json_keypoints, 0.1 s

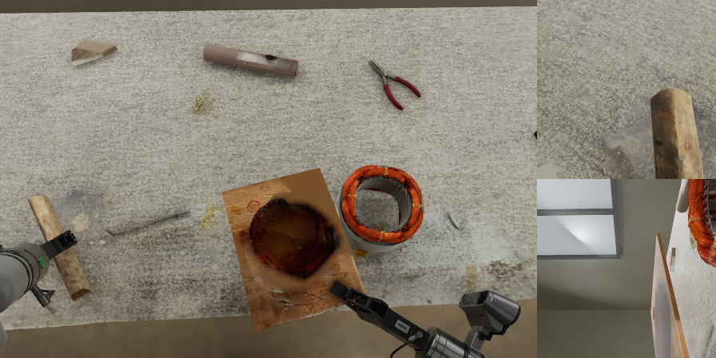R 243 -101 131, 49 87 0, 1 0 -100, 3. L 296 349 76, 34 24 -91, 57 -82 0, 30. Camera 173 -8 758, 35 2 -94, 5 -100 0
{"right": {"points": [184.0, -206.0, 131.3, 242.6, -101.3, 143.2, 242.8, -101.4, 119.8]}, "left": {"points": [255.3, 320.8, 184.7, 310.5, 328.7, 75.5, 281.8, 369.7, 75.5]}}

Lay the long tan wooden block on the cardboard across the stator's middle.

{"right": {"points": [190.4, -214.6, 136.5, 250.1, -110.4, 146.5, 250.1, -110.4, 126.5]}, "left": {"points": [257.9, 302.4, 207.2, 305.8, 319.7, 98.1, 295.4, 336.8, 98.1]}}
